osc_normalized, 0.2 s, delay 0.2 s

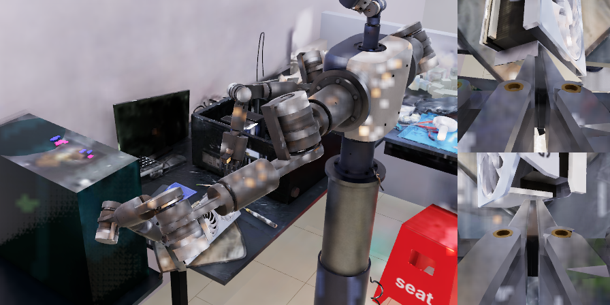R 437 90 111, -3 35 -94, 100 8 0, 0. L 401 449 106, 7 -64 -76, -100 -10 -1, 0. Camera -625 1514 1222, 52 -71 -48, -81 -59 0

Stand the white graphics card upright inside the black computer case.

[-0.001, -0.004, 0.004, 0.000, 0.000, 0.000, 1.00, 0.003, -0.004, 0.003, 0.000, 0.000, 0.000, 1.00]
